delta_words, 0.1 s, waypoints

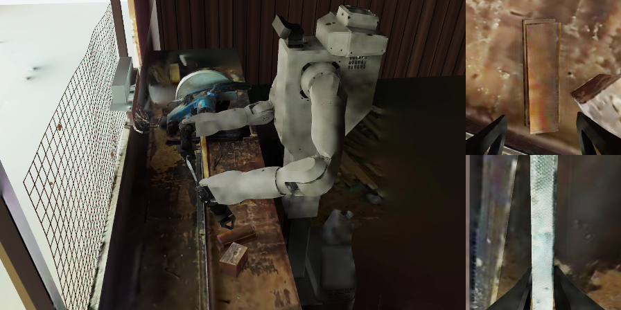R -239 1308 1854, -1 100 4, -94 0 -33, 19. L -21 1204 1276, 34 93 16, 42 0 -91, 62. Camera 1337, 0 56 83, 100 0 0

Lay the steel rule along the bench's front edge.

R left 1 up 32 away 2 tipnear 2 tipleft 6 close 3 L right 0 ccw 1 open 2
